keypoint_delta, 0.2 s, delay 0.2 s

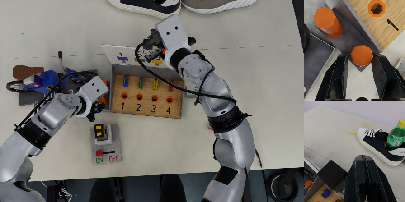R 5 577 325, -51 36 78, 83 -2 56, 0. L -151 782 212, 39 87 32, 63 0 -77, 27. Camera 835, 0 96 27, 100 0 0

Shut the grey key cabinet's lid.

R490507439492485499491486500 L513449495481505516483500505
